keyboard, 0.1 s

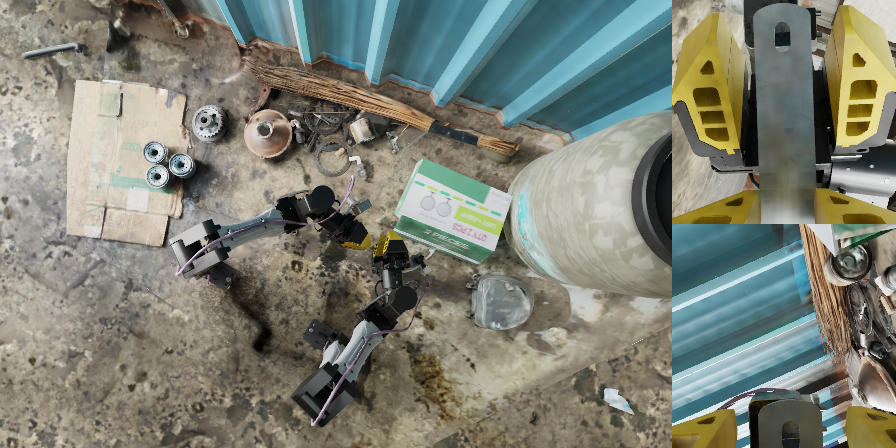R 134 1282 24, -8 17 98, -33 93 -19, 45. L 73 1257 4, 79 16 -59, 31 -93 17, 21. Camera 1467, 0 100 5, 100 0 0

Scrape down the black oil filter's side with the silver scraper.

L> x21
